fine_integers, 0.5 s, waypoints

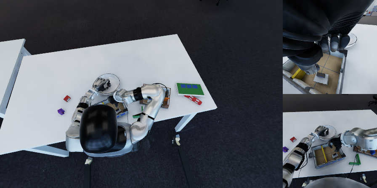R 232 -6 89, -31 0 -95, -75 -62 24, 27, tips -12 -77 134, -12 -117 132, 0 -81 80, 14 -82 76, 29 -85 72. L 430 46 26, 34 -49 -80, 77 -34 54, 34, tips -7 70 135, -10 116 133, 0 80 79, 14 84 74, 31 84 74. Camera -142 -125 831, 50 -6 -87, -14 -99 0
23181,-598,8914,26737,-12975,-4198,2736,-1191,-7679,13351,-1225,-11694,13160,-14,-8068,8003,1423,-8236,7601,2906,-8457,7232,43014,4576,2566,21565,12750,692,3362,-739,6958,13480,-1047,11598,13257,-47,8016,7948,1430,8363,7411,3069,8401,7437

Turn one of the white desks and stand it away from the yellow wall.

21898,-686,7987,25705,-13218,-5820,3144,-1184,-7704,13343,-1209,-11629,13145,-11,-8065,8013,1423,-8236,7600,2906,-8457,7232,42902,4558,2328,21639,12794,614,3837,-729,6995,13468,-1036,11552,13249,-48,8017,7944,1429,8365,7407,3069,8401,7438
